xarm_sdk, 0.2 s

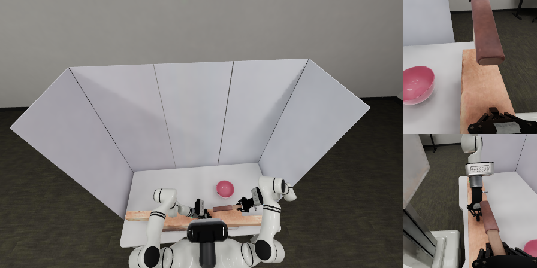R 266 -228 313, 1 69 -72, 100 -3 -2, 24. L 253 -52 157, -2 -71 -71, -100 3 0, 0. Camera -77 34 1421, 66 -4 -75, -5 -100 1
right.set_servo_cartesian([265.8, -227.8, 313.1, -178.5, -43.6, 87.1])
right.set_gripper_position(317)
left.set_servo_cartesian([253.0, -51.7, 157.0, -179.9, -45.1, -91.5])
left.set_gripper_position(0)

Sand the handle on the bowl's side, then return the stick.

right.set_servo_cartesian([265.8, -227.7, 312.9, -178.5, -43.6, 87.1])
right.set_gripper_position(0)
left.set_servo_cartesian([253.1, -50.5, 154.1, -180.0, -44.7, -91.4])
